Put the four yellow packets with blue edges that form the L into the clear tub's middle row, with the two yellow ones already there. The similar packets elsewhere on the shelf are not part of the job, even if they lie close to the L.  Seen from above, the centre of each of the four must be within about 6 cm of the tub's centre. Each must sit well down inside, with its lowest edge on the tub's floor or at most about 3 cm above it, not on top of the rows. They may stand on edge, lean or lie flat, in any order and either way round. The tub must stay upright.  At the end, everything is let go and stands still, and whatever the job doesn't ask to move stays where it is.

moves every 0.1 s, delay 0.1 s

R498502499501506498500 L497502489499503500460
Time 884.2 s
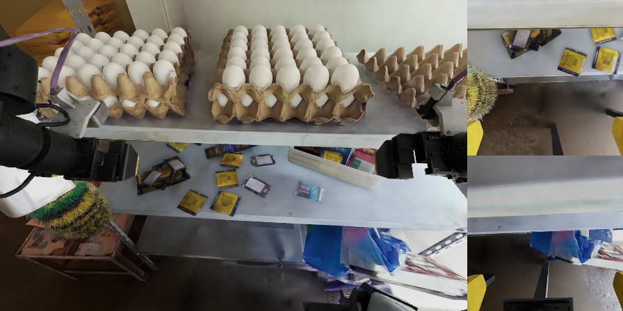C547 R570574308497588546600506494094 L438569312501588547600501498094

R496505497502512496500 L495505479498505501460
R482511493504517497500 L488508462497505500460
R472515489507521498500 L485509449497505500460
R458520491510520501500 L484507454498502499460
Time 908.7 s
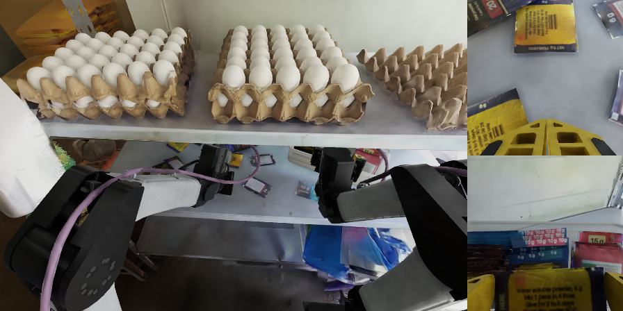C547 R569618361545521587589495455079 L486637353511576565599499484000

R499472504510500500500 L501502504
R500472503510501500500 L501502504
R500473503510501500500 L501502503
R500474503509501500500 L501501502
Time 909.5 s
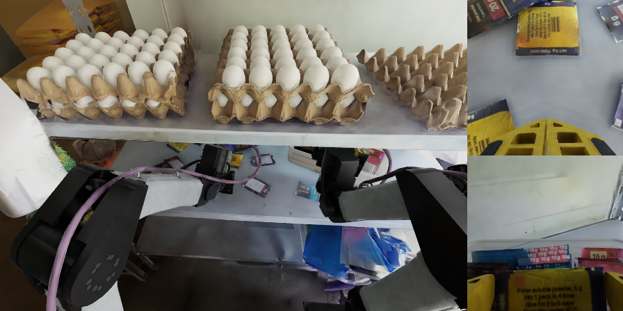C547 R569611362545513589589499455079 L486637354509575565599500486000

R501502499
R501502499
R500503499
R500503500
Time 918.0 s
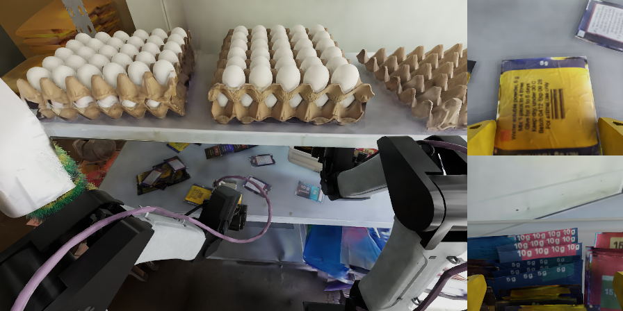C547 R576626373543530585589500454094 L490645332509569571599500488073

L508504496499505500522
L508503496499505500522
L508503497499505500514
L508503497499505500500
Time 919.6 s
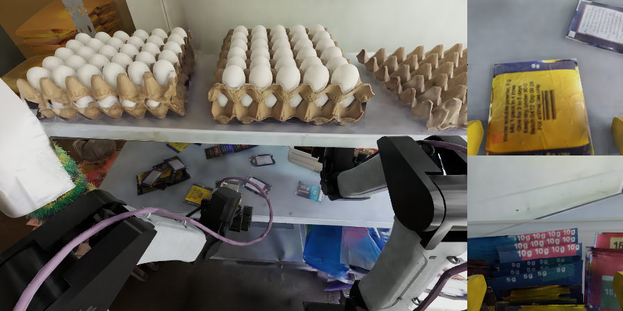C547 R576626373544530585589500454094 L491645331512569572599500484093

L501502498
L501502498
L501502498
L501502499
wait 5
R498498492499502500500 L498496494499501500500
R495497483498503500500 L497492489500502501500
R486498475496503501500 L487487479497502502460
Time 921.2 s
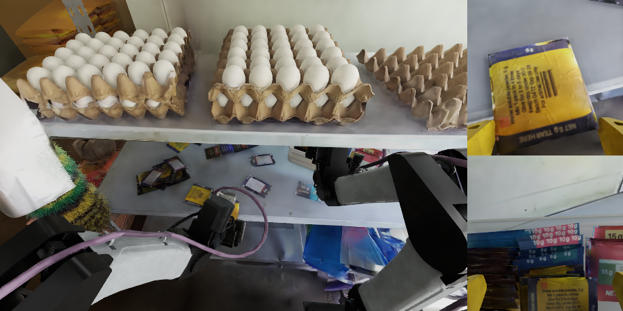C547 R563620366542532585589502455094 L484643316513579560597502476074

R437529462484499504500 L445448478498493502460
R440531462483500504500 L449444480500494500490
R441528465483500503500 L450444480500494500490
R441521470484500503500 L452443481501495499490
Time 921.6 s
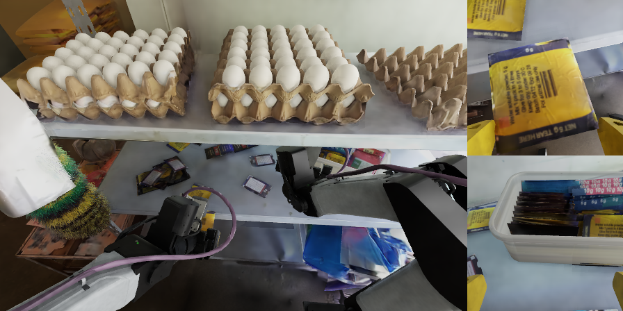C547 R539625356533544583593501463094 L467632305509585552598501481074

R442521471483500503500 L455438484503497499490
R443526470480499502500 L457433486506498498490
R445529467478499500500 L457432485507500499490
R446528467477499499500 L456433485508500499490
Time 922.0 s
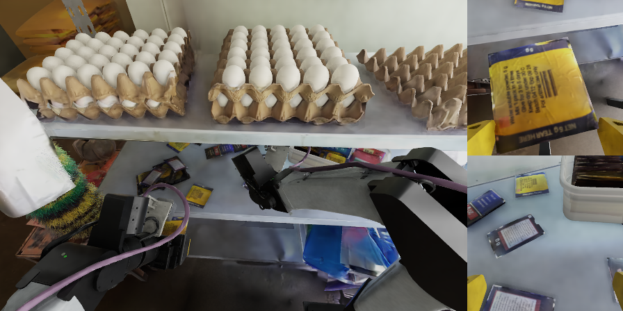C547 R514626351523555580595505469094 L452619296509588546599497487074

R445527467477498499500 L455433485508500501490
R445527467476497499500 L455436488510499503490
R446527466475496498500 L456439491511498505490
R446527465475496497500 L461449497512496507490
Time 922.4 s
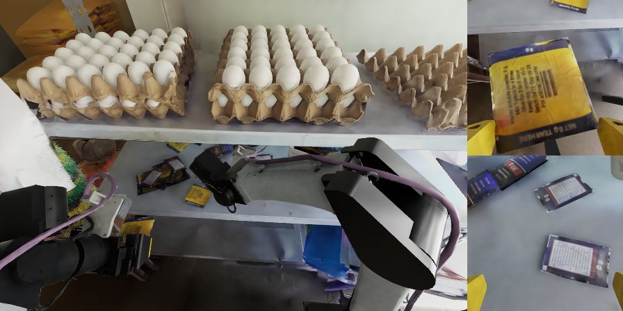C547 R491628345515568572597506475094 L437604290509588546600493495074

R446527465475496497500 L464456503512495509490
R447527465476496496500 L475466507512497510490
R448527465476495495500 L482470509512498510490
R455526471479496495500 L485473510512498511490
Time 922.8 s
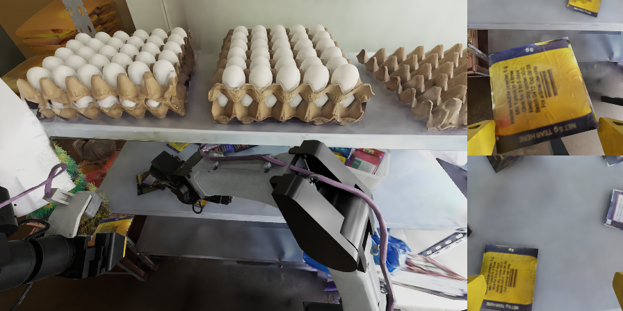C547 R467630340506579561598508481094 L432600288509589545600491497074

R461526477482498495500 L485473511513497511490
R486531493487503494500 L484473512513496511490
R505537508491508494500 L483473512513496511490
R519538511492509492500 L484477512512497510490
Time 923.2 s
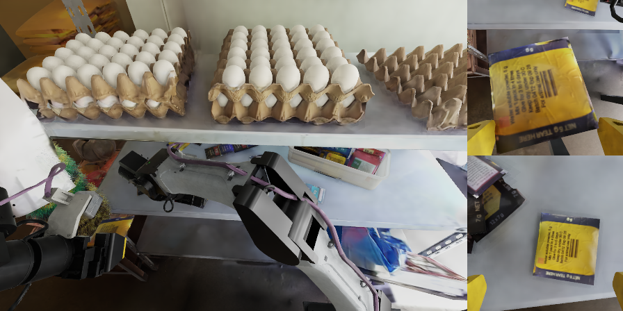C547 R454633339501584555598511482094 L431598288508588547600493497074

R521535513493508492500 L487483509509497508490
R518526506494506493500 L491491506505498506490
R514520498494503494500 L494496504502499504490
R510516493494501494500 L496499502
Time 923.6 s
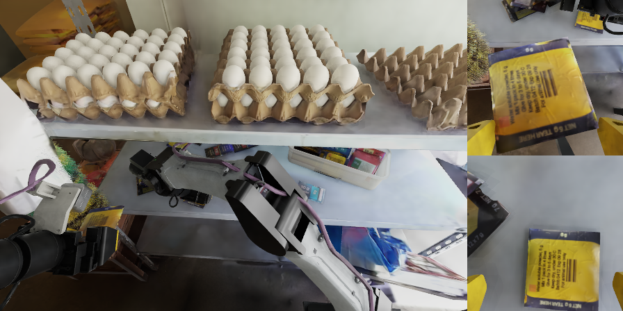C547 R457638345506585553596509475094 L429593290501584555600500498074

R510516493494501494500 L497500501
R509516492494501494500
R509516492495501493500
R509515492495501494500
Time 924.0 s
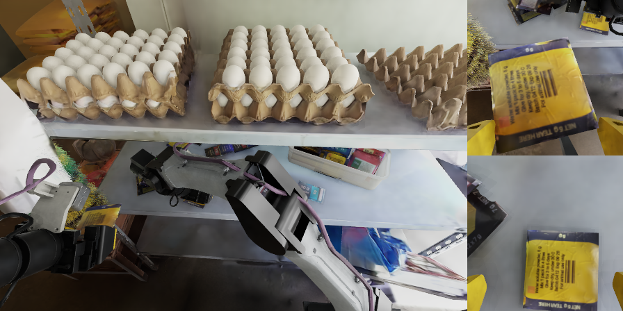C547 R457639345507585552596507474094 L428593290499584555600502499074

R508512494496500495500
R505506497498500497500
R502502498
hold
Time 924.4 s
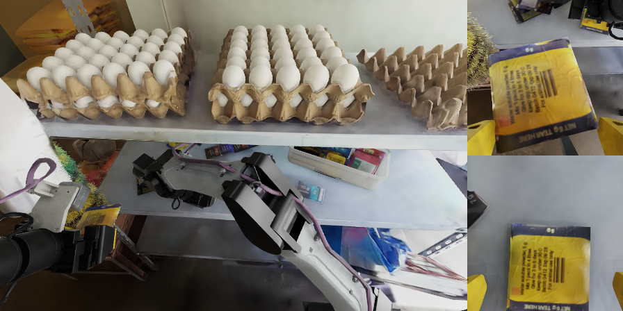C547 R459642343511587549596503474094 L428593290499584555600502499074

hold
hold
R501503503500501500495
R502506506500501500495
R503509510500503500500
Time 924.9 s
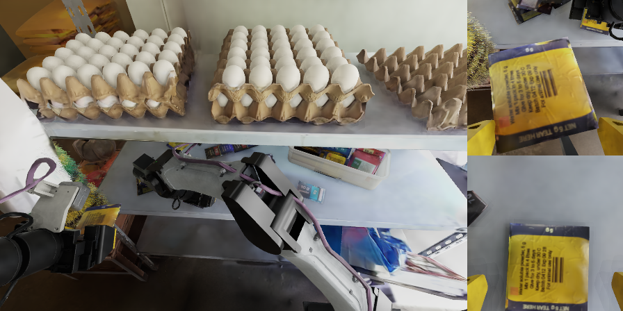C547 R459642343512587548596502474090 L428593290499584555600502499074

R504510512500504501500
R504509515501505502500
R503508515501506502500
R499507512502505503500
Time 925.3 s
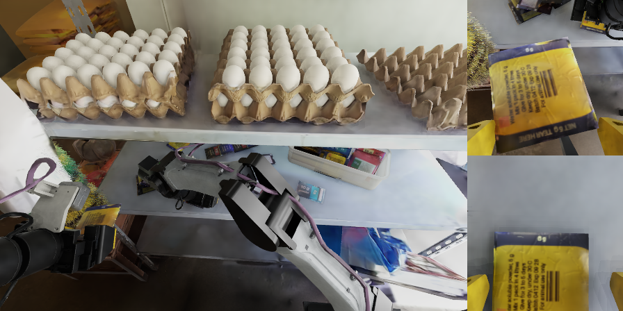C547 R462647346515587547595500470089 L428593290499584555600502499073

R497507509502504503500
R499506505501503501500
R500506505
R500506504500501500495
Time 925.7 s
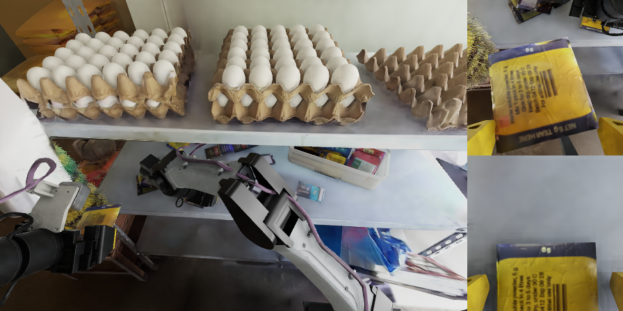C547 R460647348514587548594503467089 L428593290499584555600502499073

R502506503500500500495
R503506502499500499492
R503506502499500499492
R503506502499500499492
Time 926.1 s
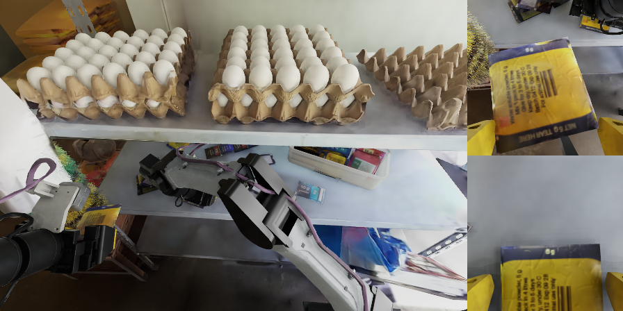C547 R460647348514586548594503466079 L428593290499584554600502499073

R502505501499500499492
R502505500499500499492
R501505500499500500492
R501505500499500500495
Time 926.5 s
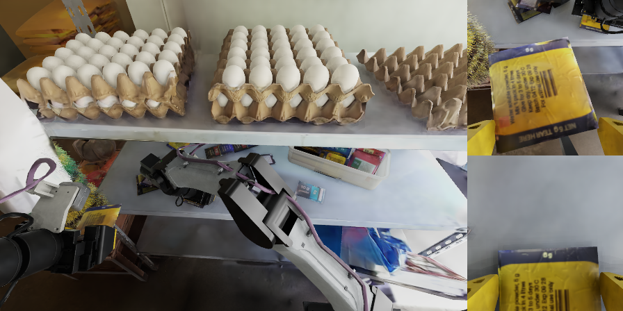C547 R461647348514586548594503466072 L428593290499584554600502499073

R501505499499500500495
R501505499499500500506
R501505499
R501505499
R501505499
R502505499
R502500498499498498500
R502495497500497498500
R504488497503498496500
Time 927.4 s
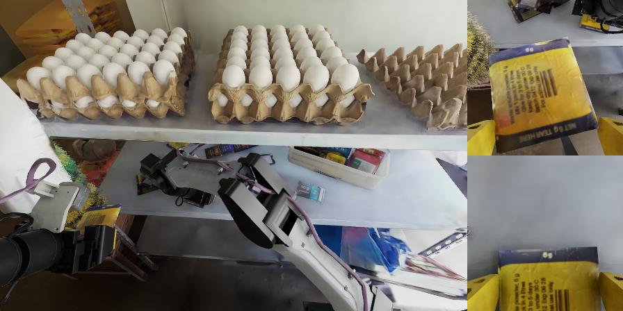C547 R461647349514586549594503467072 L428593290499584554600502499073

R505481497507499495500
R503471496512500494500
R502461495517502493500
R507453498521502493500
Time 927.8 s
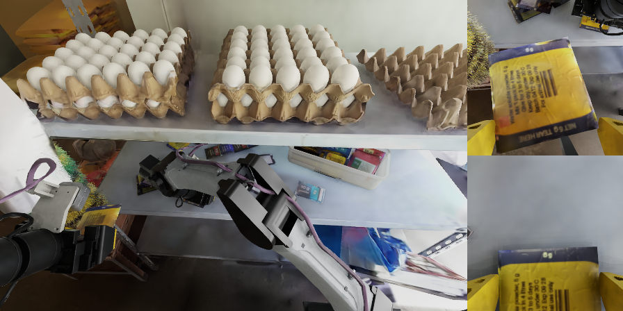C547 R461647349517583553594502467072 L428593290499584554600502499073

R510447500523502495500
R527441503525501496500 L499500501501499500490
R542437507526502497500 L498499502
R552431510528502498500 L501501507503498500490
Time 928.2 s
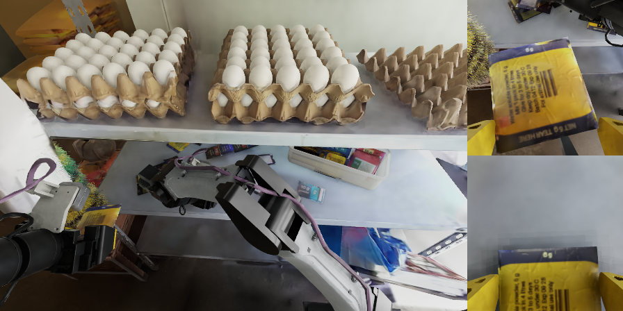C547 R470645345526574562594496466072 L428593290499584554600502499073

R552427516530501499500 L503502513505497501490
R553427521530501500500 L509507521508498501490
R553429522530501500500 L514515525509498500490
R553432521529501499500 L520520529511498500490
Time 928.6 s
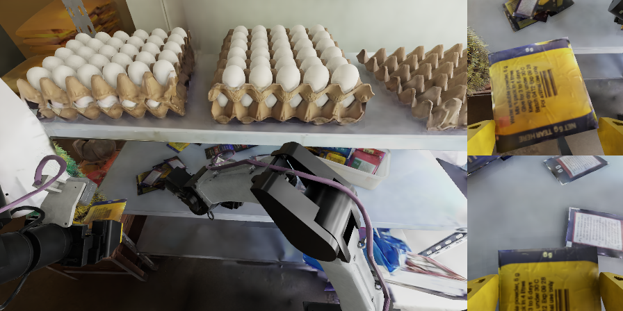C547 R492636347531561573593495465072 L433595294502581558600500496073

R554434520529500499500 L522520533513498500490
R555434521528500499500 L525519536514499500490
R556434521528500499500 L524517538515499500490
R556434523528500499500 L525516539516499499490
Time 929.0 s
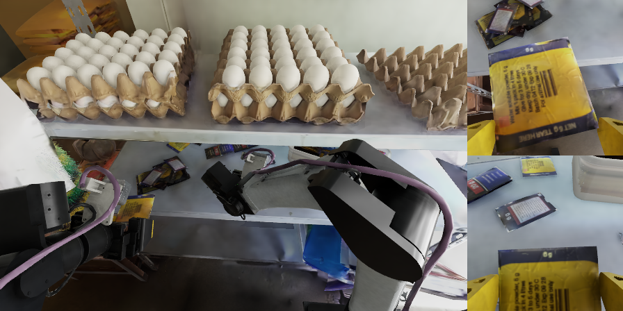C547 R514630349534548581593494464072 L444603301508576565599499489073

R557436522528500499500 L526516540516499499490
R559439522526499499500 L528515540516500498490
R558441523525498499500 L529513540517500498490
R557445524523497499500 L529512540518500497490
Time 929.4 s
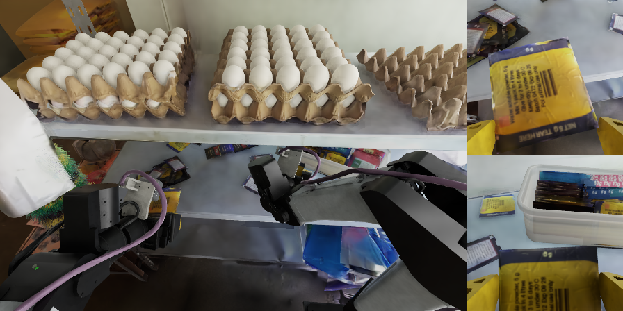C547 R539625353540535585591493460072 L455612310515570570598498481073

R557447524522497499500 L530510539519501496490
R552451522520497500500 L530510539519501496490
R547453520519498500500 L532507538519502495490
R533457516517499500500 L531509534517502496490
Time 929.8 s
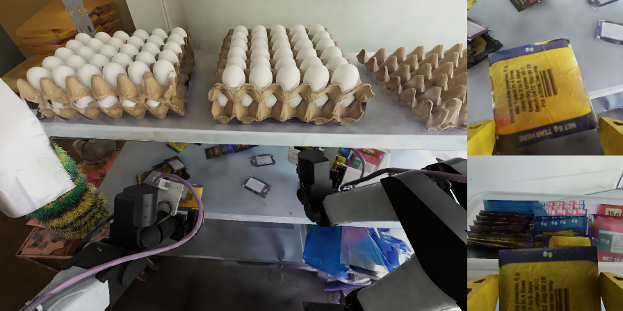C547 R563623358545529585589493455072 L466622318521564574597498475073

R523462512514500500500 L530512530515502496490
R508468508512499500500 L522516523510501498490
R499471507510498500500 L514518517505500499490
R495472507510498500500 L506517513502498501490
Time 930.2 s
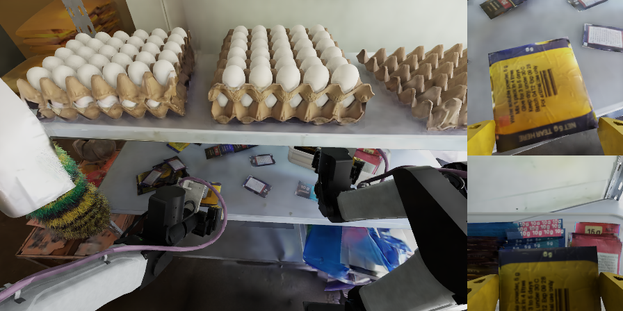C547 R569620360546525585588495453072 L475631325525562574595498469073

R496472506510498501500 L503517511499498502490
R496472506511499501500 L502512511499497502490
R496471505511499501500 L502505513500497501490
R497473505510500501500 L502499511502497500490
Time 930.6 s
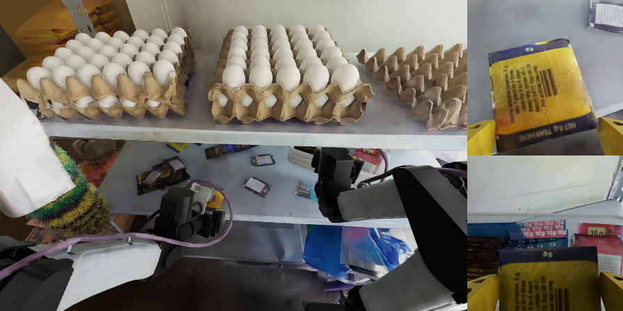C547 R569619360546524586589496454072 L475638327524567570595498470073

R498476504508500500500 L501497508503498500490
R499481503506500500500 L499497505503498500490
R499487503504500500500 L499497504503498500490
R499494502 L499497504503498500490
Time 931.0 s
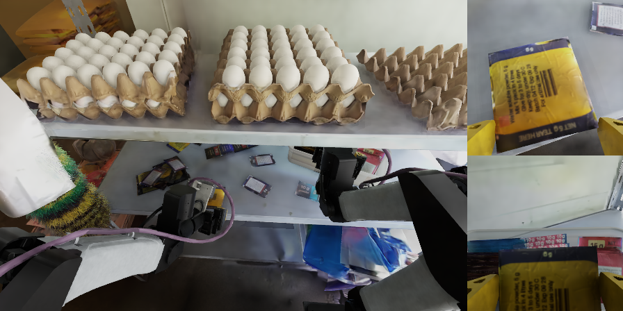C547 R569614361545518587589499454072 L476638327524567570595498470073

L499497504503498500490
L499497504503498500490
L499498502
L500500501
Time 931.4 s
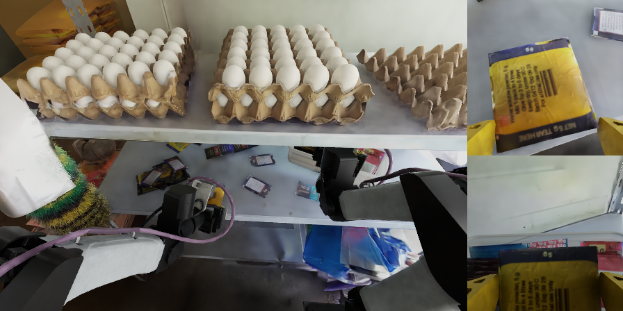C547 R569613361545518587589500454072 L476637329523565572596498471073

hold
L499502498
L499502498
L499502498
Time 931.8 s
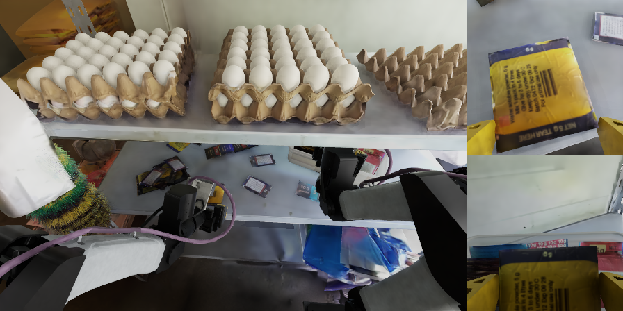C547 R569613361546518587589500454072 L476637329523564573596499472073

L499502498
L499502498
L499502498
L499502498
R502501506 L500506500498500501490
R504501512499498500500 L501510502497500501490
R509502521 L501515504496500502490
R513506526498498500500 L502515507496500502490
R515514526 L503509509
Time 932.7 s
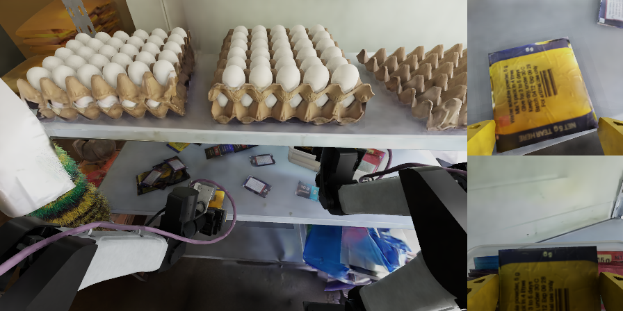C547 R570611366545516588589500454072 L475643328521570569596499472073

R514517523498499501500 L504504512500500500490
R510525515496498502500 L504501512501500500490
R507529510495498503500 L503503510499500500490
R504528505494498504500 L502503506
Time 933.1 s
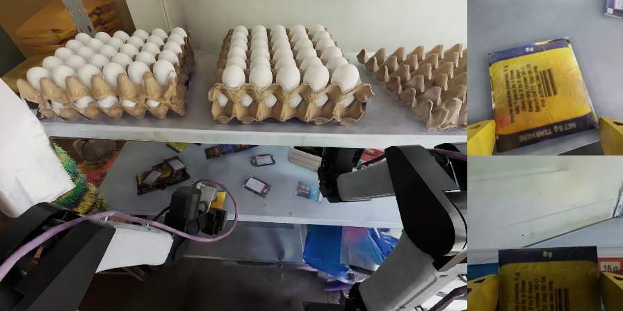C547 R574616372546520587589499454072 L476645330521569569596500472073

R503525503494499505500 L501504503
R502522501494499505500 L501503501498500501521
R502523500494500505500 L501503501498500501521
R503525499494500505500 L500503501498500501519
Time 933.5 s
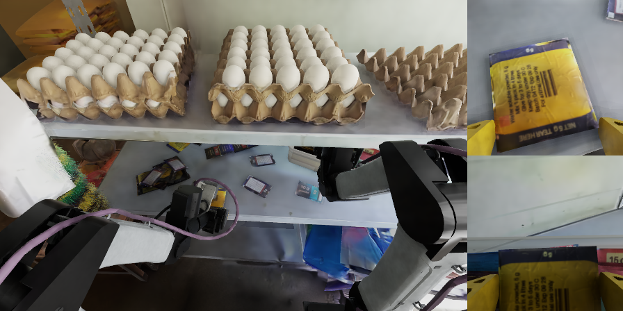C547 R574620373545524586589498454072 L476645331521569569596500472093

R503525498494500505500 L500502501
R503520498496500504500 L499497498499500500500
R503516499497500503500 L499492495501500499500
R503513499497500503523 L498486493503501498500
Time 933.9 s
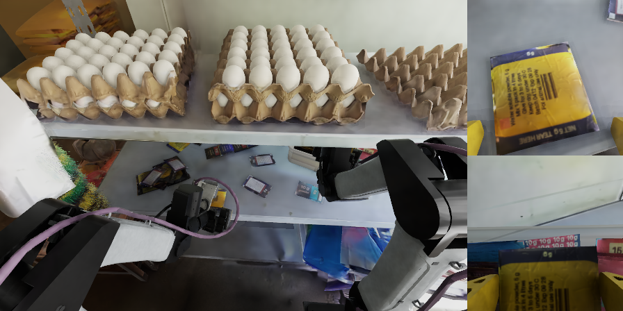C547 R574623372545527585589498454072 L476645331520570569596500472093

R503512499498500503523 L497479491505501498500
R503511499498500503514 L497477491506501497500
R503510499498500503500 L497477492507500497500
R503510499498499502500 L498485494505500498500
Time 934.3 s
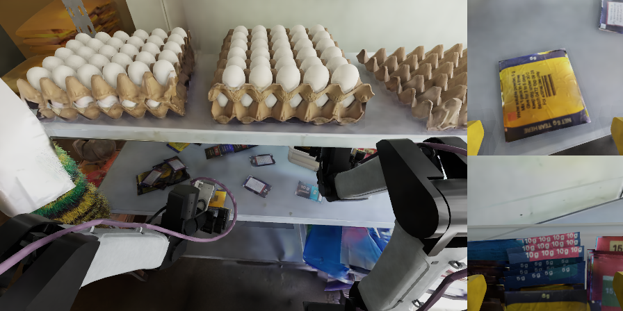C547 R574623372545528585589499454094 L476639329522566572596499472093

R502509499 L498492495
R502509499 L499495497
R501508499 L499495497
R500506499 L500495498
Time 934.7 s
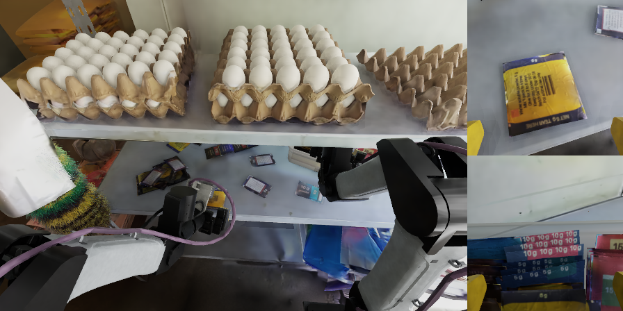C547 R574625372544529585589499455094 L475638328522565573596499472093

R500504499 L500495498
R500502499 L500494499
R500502499 L501494501
R501502499 L501495502
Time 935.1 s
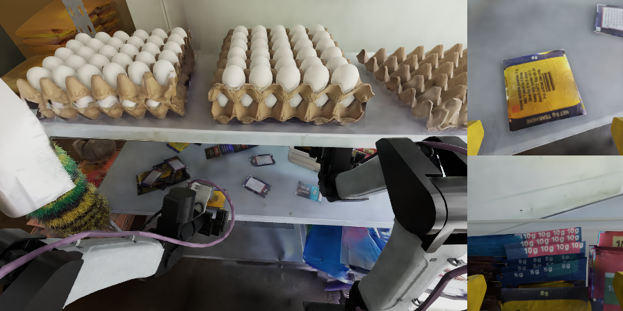C547 R574625373543529585589500455094 L475638327522565573596499472093

R501502499 L501498501
R500501499
hold
hold
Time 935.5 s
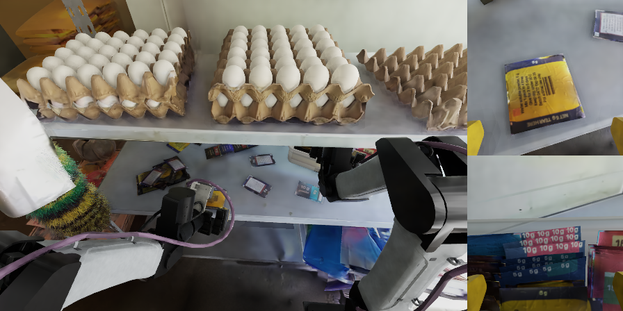C547 R574625373543530585589500455094 L475637328522564574596499472093

hold
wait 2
R497499491499501500500 L499497495
R495497483498502500500 L497493491501501500500
R487495478497502501500 L490491480498501501500
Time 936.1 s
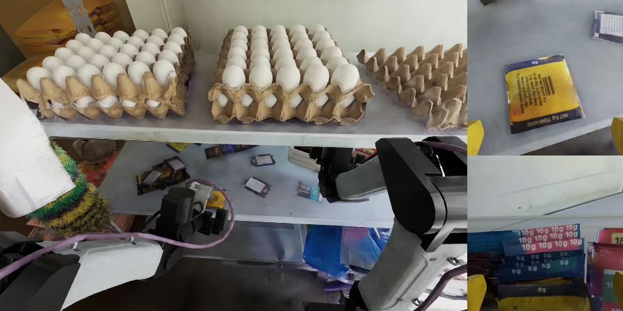C547 R574627371543531584589500454094 L475636327523562575596499472093

R478491476496501501500 L483494471495501502500
R461491478495498502500 L469496459489500503500
R450493478494497502500 L458499450485499505500
R442499477493495503500 L452496447483499504500
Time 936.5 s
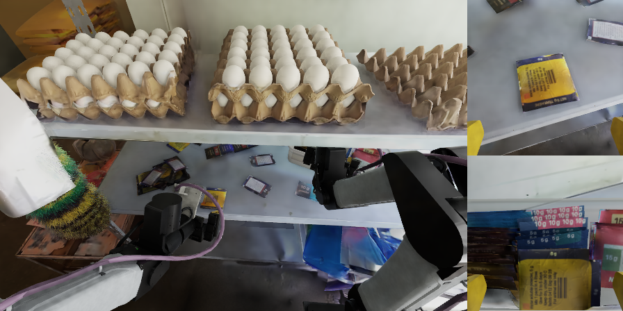C547 R562625364539536585591499459094 L467628318521561576597498474093

R440505476491494503500 L454496444482501504500
R442509476490494503500 L457496445483502503500
R443510477489494503500 L462492447484503501500
R443506480489494504500 L466482457489502500500
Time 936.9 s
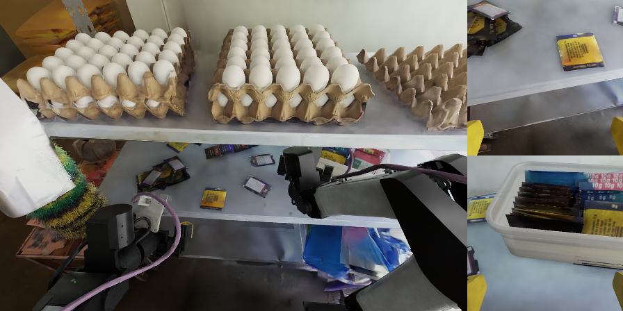C547 R540630356526547584596498471094 L450621306514566573598499483093

R443503482489494504500 L469476465493502500500
R444504482488494504500 L475479476495501500500
R445508480485494502500 L480483484497499500500
R445512478483494501500 L493489490
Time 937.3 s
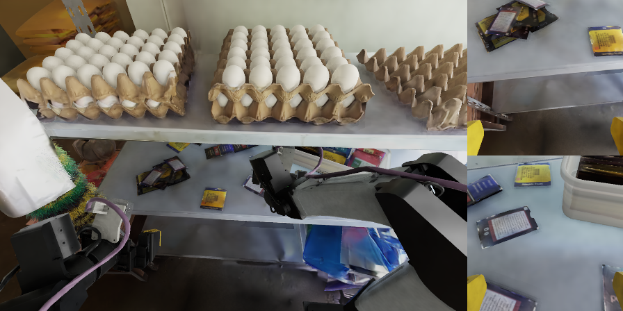C547 R520630351514557581598501482094 L436613299505568573600501492093

R444512477482494501500 L502493494499504499500
R444511475481493501500 L506494496499505499500
R444510475480493501500 L504494498500504499500
R443510474480492500500 L503493498
